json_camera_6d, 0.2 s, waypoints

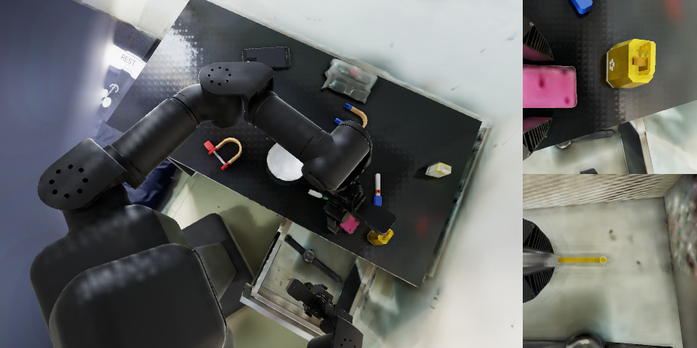R 154 412 944, -17 14 97, 56 -80 22, 13. L 242 132 774, 31 47 83, -66 73 -17, 62. Camera 808, 0 -21 -98
{"right": {"position": [0.154, 0.412, 0.944], "rotation": [-0.810, -0.583, -0.056, 0.560, -0.799, 0.216], "gripper": 0.013}, "left": {"position": [0.242, 0.132, 0.774], "rotation": [0.680, 0.496, -0.539, -0.665, 0.728, -0.168], "gripper": 0.062}}

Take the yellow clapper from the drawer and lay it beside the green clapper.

{"right": {"position": [0.159, 0.403, 0.906], "rotation": [-0.811, -0.583, -0.054, 0.562, -0.801, 0.207], "gripper": 0.000}, "left": {"position": [0.246, 0.111, 0.735], "rotation": [0.638, 0.504, -0.582, -0.683, 0.720, -0.126], "gripper": 0.063}}
